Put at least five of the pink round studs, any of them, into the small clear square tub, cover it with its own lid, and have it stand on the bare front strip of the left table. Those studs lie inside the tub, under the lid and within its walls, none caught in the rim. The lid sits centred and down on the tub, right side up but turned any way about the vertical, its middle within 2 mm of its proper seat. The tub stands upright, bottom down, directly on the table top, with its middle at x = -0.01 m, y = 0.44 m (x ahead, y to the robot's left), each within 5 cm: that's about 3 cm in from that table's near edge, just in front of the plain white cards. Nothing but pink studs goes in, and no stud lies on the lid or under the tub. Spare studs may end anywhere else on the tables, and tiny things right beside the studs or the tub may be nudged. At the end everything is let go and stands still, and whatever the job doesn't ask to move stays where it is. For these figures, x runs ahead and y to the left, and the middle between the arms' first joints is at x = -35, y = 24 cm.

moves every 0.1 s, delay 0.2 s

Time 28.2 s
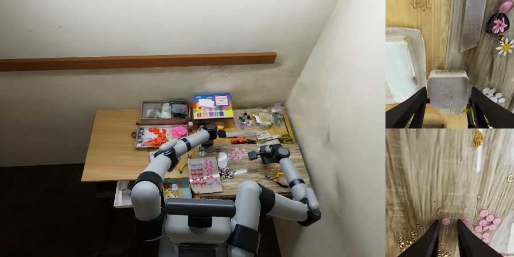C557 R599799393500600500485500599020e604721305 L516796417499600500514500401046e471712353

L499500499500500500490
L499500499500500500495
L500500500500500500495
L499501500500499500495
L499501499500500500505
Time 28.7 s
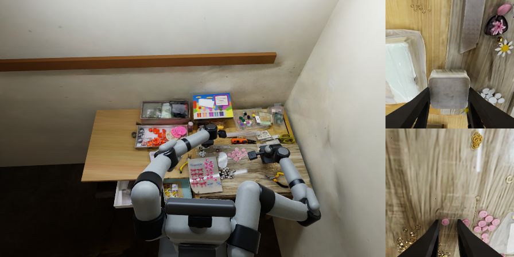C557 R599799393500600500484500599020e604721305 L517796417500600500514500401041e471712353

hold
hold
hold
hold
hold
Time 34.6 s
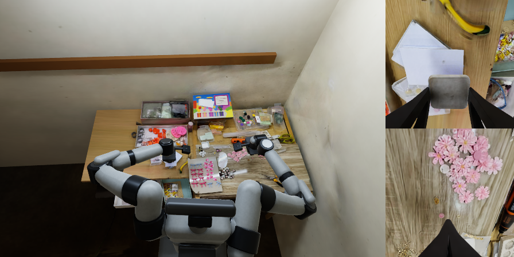C557 R569790400499600499483501599000e600722313 L460785386500600499506499400041e412699330

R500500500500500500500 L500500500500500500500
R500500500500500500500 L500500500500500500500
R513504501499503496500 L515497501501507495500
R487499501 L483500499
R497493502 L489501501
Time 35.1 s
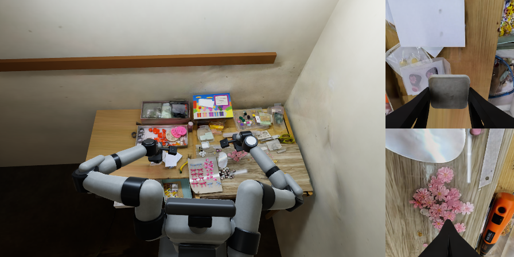C557 R558791404501600500485500599000e594726320 L449785385502600499501499400041e406693322

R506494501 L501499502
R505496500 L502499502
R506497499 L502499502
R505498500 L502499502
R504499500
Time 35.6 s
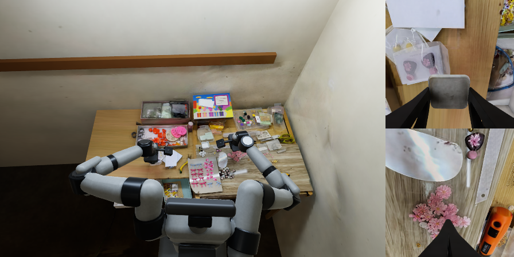C557 R556789405499600500484500599000e592727321 L445785385500600499504499400041e405692320

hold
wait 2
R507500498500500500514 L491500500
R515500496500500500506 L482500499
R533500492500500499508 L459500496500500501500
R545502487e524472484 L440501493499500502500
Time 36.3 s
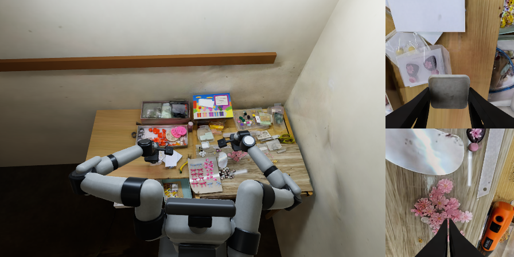C557 R560787405500600500486500599008e595724319 L445784385502600500502500400041e404690319

R551504485500499500511e525468482 L428501492499500503500
R552503486500499499509 L428501492
R536507493502499499507 L431501491499501502500
R520517494 L434501491
R504523494 L451501492499501501500
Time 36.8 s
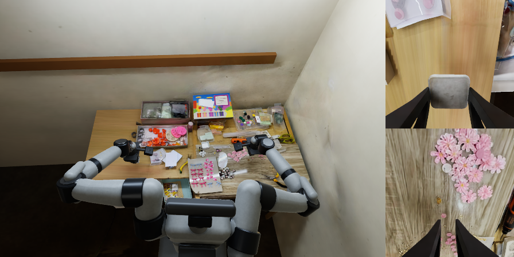C557 R583787399501600501486499599017e603716313 L415784384501600500499500400041e401685311

R498522496 L467502494
R494515500 L486502496
R493511501 L495501497
R495508500 L497501498
R495506500 L497501498
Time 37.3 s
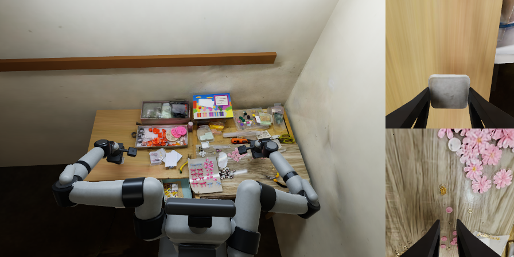C557 R585794398501600500487500599018e603717311 L401784383500600499499499400041e400683308

R495504500 L497501498
R495504501 L497501498
R495504501 L497501498
R495503500 L498500499
R496503500 L498500499
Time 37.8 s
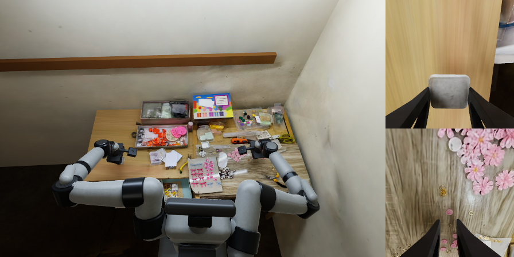C557 R585795398501600501486499599018e603717311 L401785383500600499498499400041e400683308

R498502500
hold
hold
hold
hold
